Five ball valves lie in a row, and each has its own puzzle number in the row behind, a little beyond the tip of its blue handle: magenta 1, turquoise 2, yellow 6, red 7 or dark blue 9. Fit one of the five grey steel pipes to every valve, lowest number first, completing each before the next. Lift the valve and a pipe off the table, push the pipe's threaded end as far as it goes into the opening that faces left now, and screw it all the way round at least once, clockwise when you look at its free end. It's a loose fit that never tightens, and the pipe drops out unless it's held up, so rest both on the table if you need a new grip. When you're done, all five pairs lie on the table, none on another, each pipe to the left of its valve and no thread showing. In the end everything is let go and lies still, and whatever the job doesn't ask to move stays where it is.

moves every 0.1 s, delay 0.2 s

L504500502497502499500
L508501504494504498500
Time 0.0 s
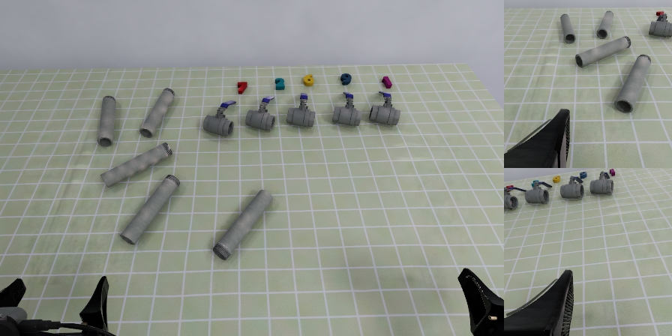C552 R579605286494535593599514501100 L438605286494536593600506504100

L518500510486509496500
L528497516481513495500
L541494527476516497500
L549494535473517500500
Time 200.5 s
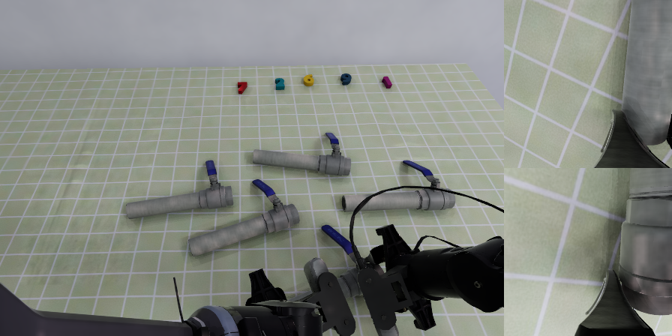C552 R549635297478590537469458585043 L506634280493592537533538413032

L508496503510502500514
L508495501500503496507
L507496500488503492510
L505497498478503488506
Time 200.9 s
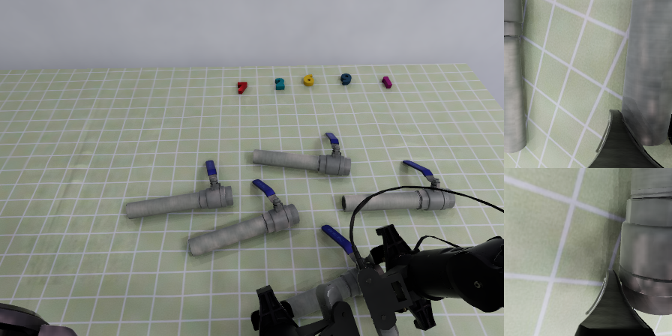C552 R549635297478590537469458585043 L506634280487581557529558424038

L502498498469503485514
L500499496464504483511
L498500496462504483505
L499501496461504482500
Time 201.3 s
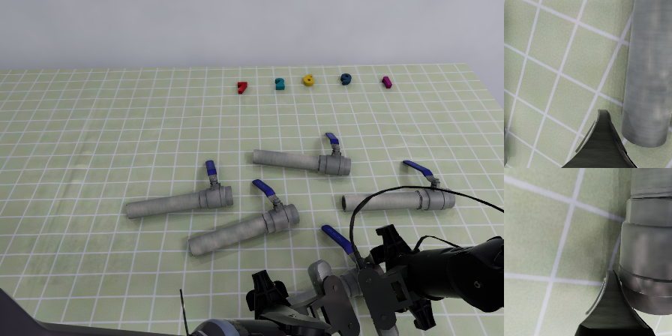C552 R549635297478590537469458585043 L506633281497594534534533412053

L503500497465504483494
L506499499469503483494
L505502497476502489488
L504504496483502492491
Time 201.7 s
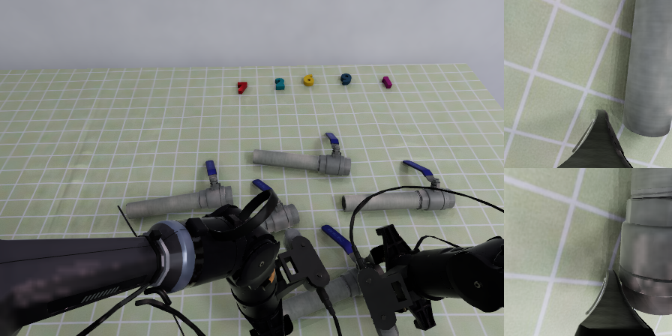C552 R549635297478590537469458585043 L505634281514599491535487407052

L503502498491501496493
L502501499497501498500
hold
hold
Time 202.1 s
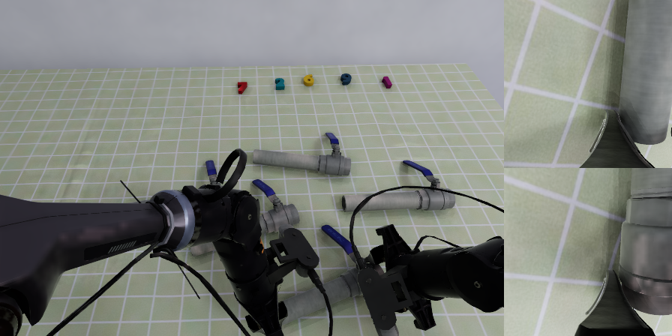C552 R549635297478590537469458585043 L506635279522594472532466411040

hold
hold
R500499500 L502499502504500501483
L503497502508499502483
L505497504516499505490
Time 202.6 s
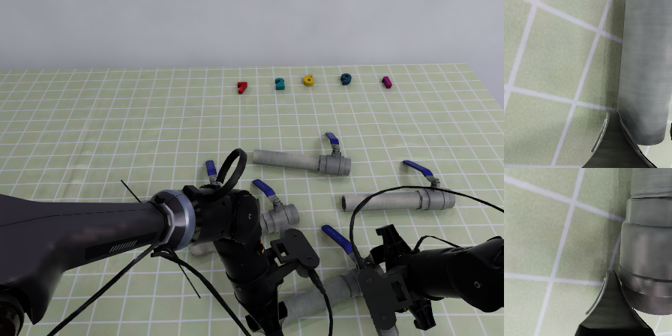C552 R549635297478590537469458585043 L506634279522593472531466411036

L506496504524499507490
L506496505530499509490
L507496505534499509490
L507496506535500509490
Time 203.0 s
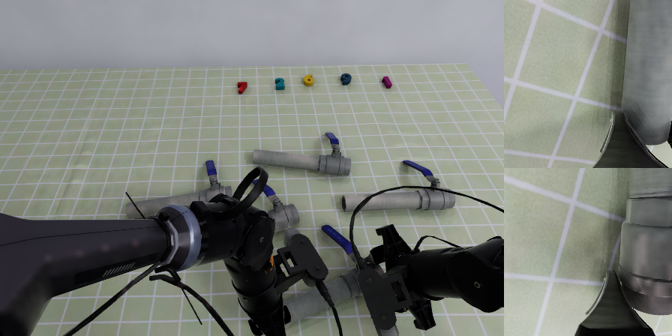C552 R549635297478590537469458585043 L506635279514598487534483408032

R500499501499501500490 L506496506536500508490
L506497506533501507490
R500499501498500499490 L506497506530501506490
R499498501 L506499505521501503490
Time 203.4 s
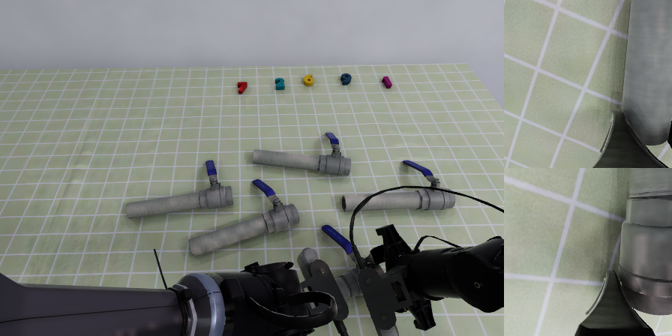C552 R549635297478590536469458585043 L506635279499597523535522409032

R500499501 L506501504514501501490
R500499500 L505501504508502499490
L505501503504502499490
L506501502503502498490
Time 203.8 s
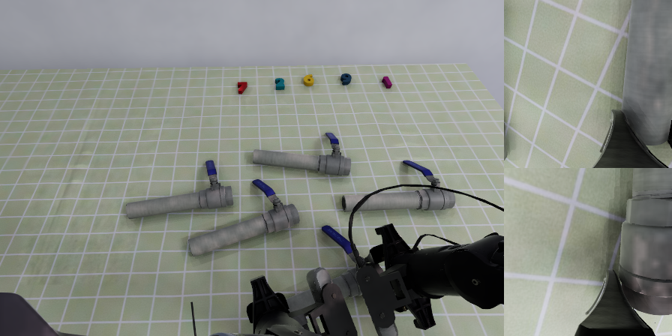C552 R549635297479591535469460586043 L506635280492590544533544416032

L506501502502502498490
L505501502502502498490
L505501502501502498490
L505501502
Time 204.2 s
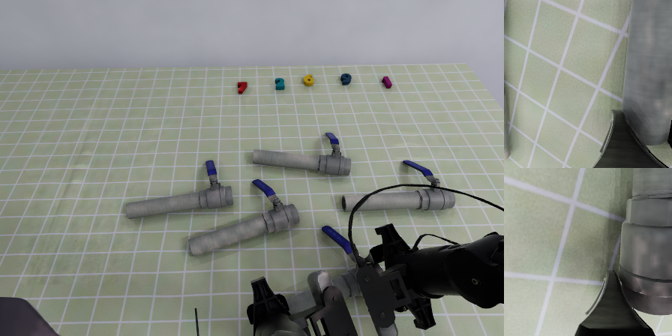C552 R549635297479591535469460586043 L506635280492589546532546417032

L505501502
R500499500 L502501500
R502499500 L499501499
R502498500500500500515
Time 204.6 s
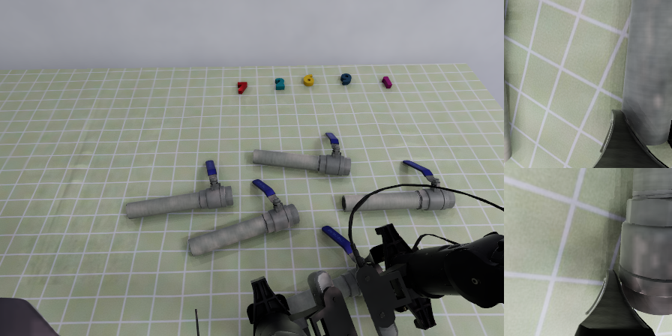C552 R549635297479591535469460586043 L506635281492588546532546417032

R501498499500500500515
R502496499500500501523
R503495499500501501515 L501501498
R504495498500501501507 L502501498
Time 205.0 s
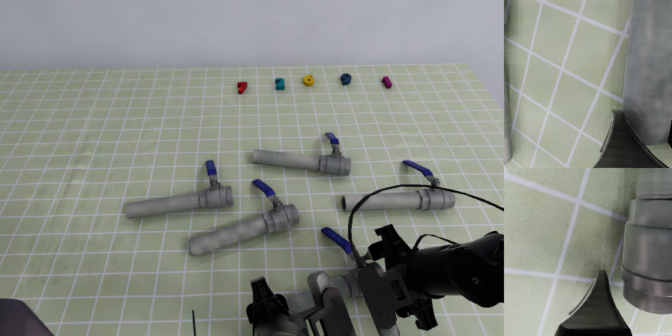C552 R549635297479592534467461586059 L506635281493588547532546417032

R505495498 L502500497
R504493500502502501500 L502500498500500499515
R503491502503503502500 L502500498500500499515
R503488502503503502500 L501496496500500500517
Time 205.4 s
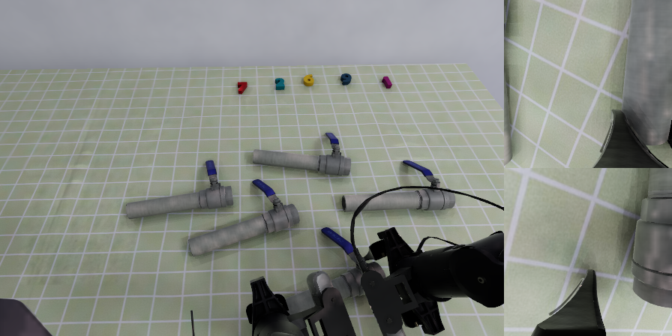C552 R550634294480593530466464587069 L506635281494588547532546417034

R503486501503502502500 L498493496500500501509
R504485501503502502500 L497487495
R504484502503503502500 L497483494
R502487504504503502500 L497485495
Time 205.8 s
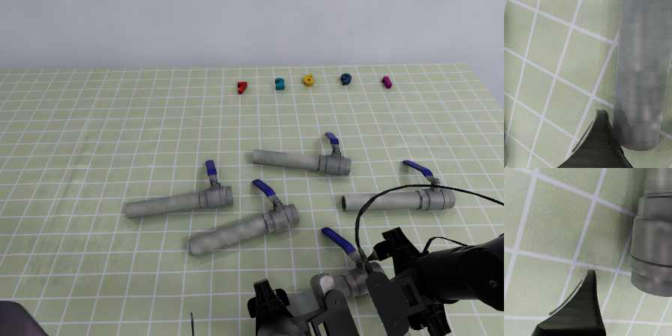C552 R551632293479593530466464587069 L507634280497588546532545417053

R500490507504503502500 L498489497
R499492509504502502500 L498493498
R498493508504502502500 L498494499
R498493509505502502500 L498494499
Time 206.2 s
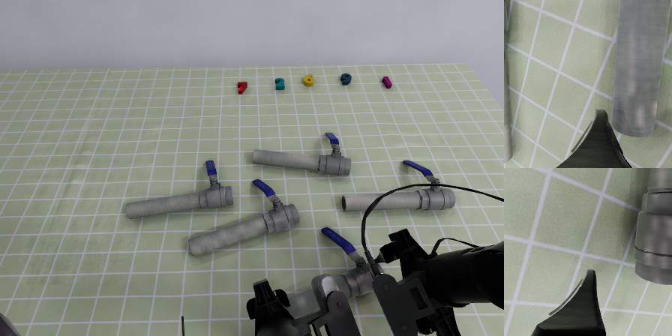C552 R552630291480594529466466587069 L507632279496588546531545416053

R498492510505502503500 L498494499
R497493509504502502500 L498496499
R498495507503501502500 L499498499
R499497505
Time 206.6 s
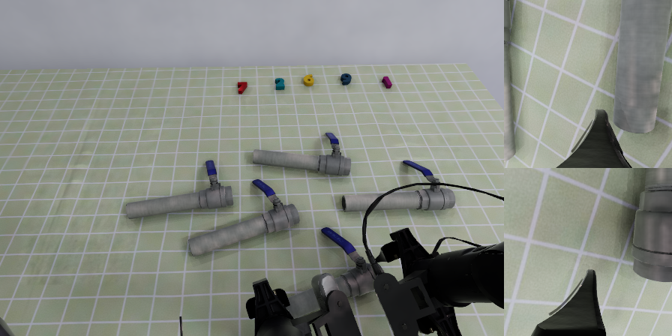C552 R552629292480593530467464587069 L507631279495588547531546417053

R499499502
hold
hold
hold
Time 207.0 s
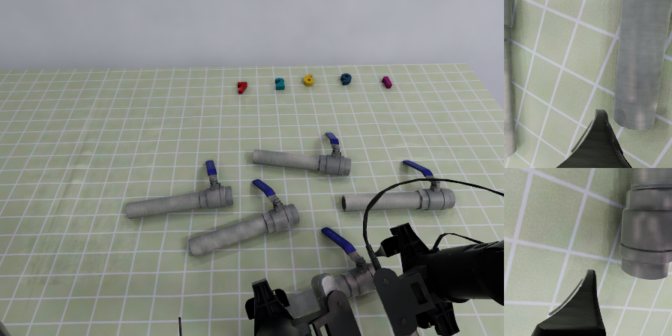C552 R552628293479592533468462587069 L507630279495588547532546417053

hold
R501496498 L501494497
R502493497 L502488495
R508483495498500498500 L499476490
R514476493496500497500 L495468487498499501500
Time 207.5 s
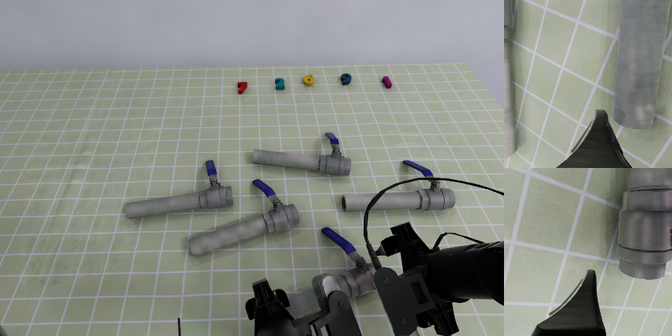C552 R551627293479592534468461586069 L507629278495588547531546417053

R525468492493500494500 L481462488492498502500
R533464491490499491500 L469460490487497503500
R538461491488498490500 L460463495483499501500
R539461489487498490500 L457468499481500499500
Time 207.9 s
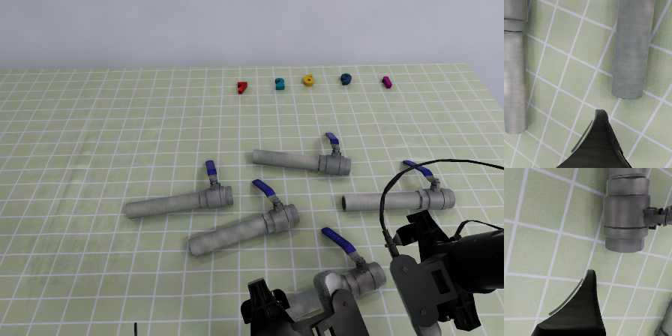C552 R555618293480593532469463588069 L505618274495590543533542415053

R532469489489498492500 L465476500484502498500
R525478489491499494500 L474484498488504498500
R516489492494499496500 L486493498493502499500
R509496494496499498500 L494498499496501499500
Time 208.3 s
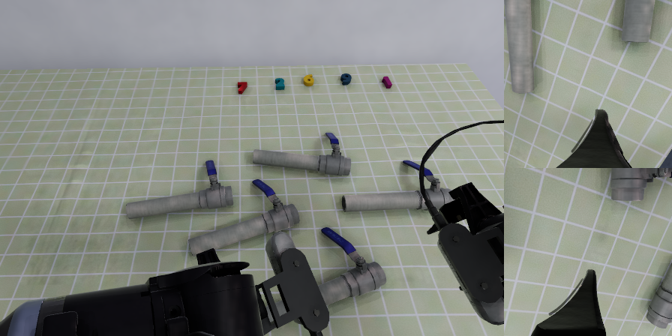C552 R566605292488597522466476591069 L492607274497597525534525409053

R505500496497499498500 L497502500
R504500496497500498500 L498502500
R503500496 L499502500
R503501496 L499502501
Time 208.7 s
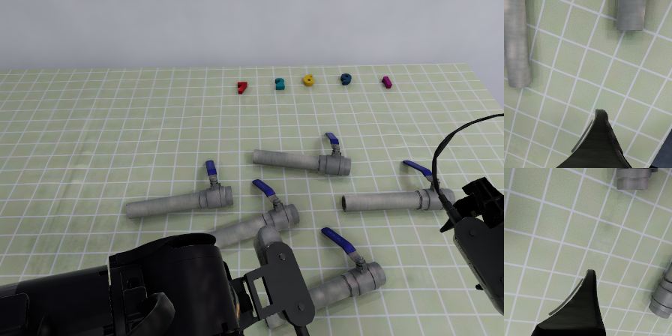C552 R568603291489597520465478591069 L490605273498598521532521407053

R502501497 L499502501
R501501499 L499502500
L499502500
L499502500
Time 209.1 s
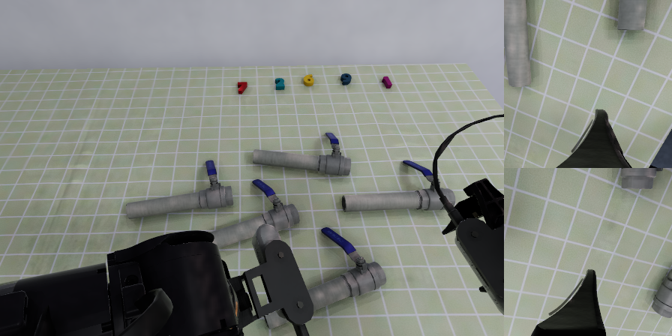C552 R569603291490598518465480591069 L490605273498598521533520408053

hold
hold
hold
hold
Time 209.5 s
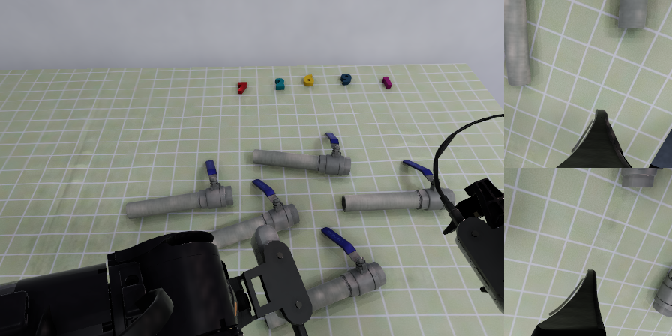C552 R569603291490598518465480592069 L490605273498598521533520408053

hold
hold
hold
hold
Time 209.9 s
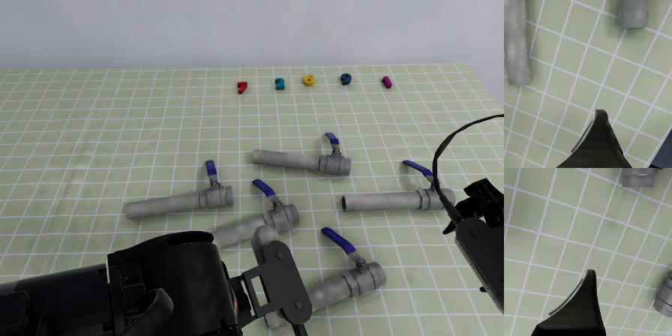C552 R569603291490598518465480592069 L490605273498598521533520408053

hold
hold
hold
hold
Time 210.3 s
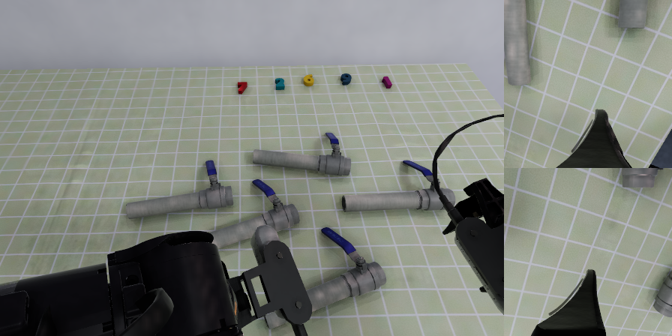C552 R569603291490598517465480592069 L490605273498598521533520408053

hold
hold
hold
hold
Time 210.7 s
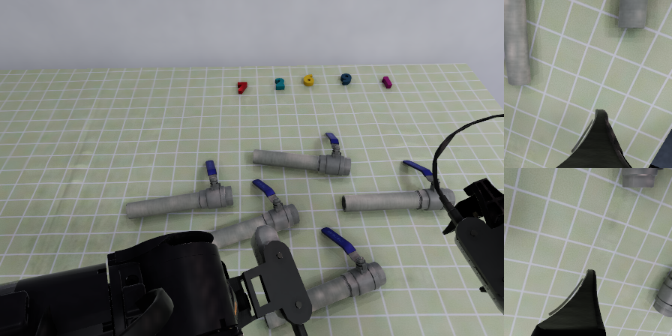C552 R569603291490598518465480592069 L490605273498598521533520408053

done
